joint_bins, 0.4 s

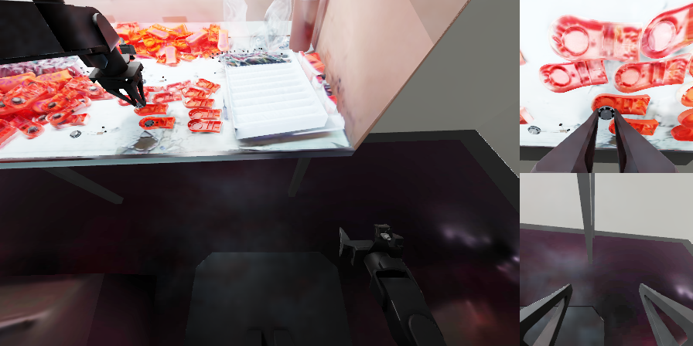R joints 41 9 -3 -116 -1 -3 19, 326 -262 -167, 83 -7 -55, 1 -99 14, 99. L joints 95 -47 -112 74 107 27 -71, 636 365 34, 0 1 -100, 6 -100 -1, 23. Torso joints 160. Base. Camera 220 23 353, 50 1 -87, 0 -100 -1

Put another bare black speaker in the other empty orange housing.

128 128 128 128 128 128 128 252 128 128 128 129 129 126 132 26 128 128 128 128
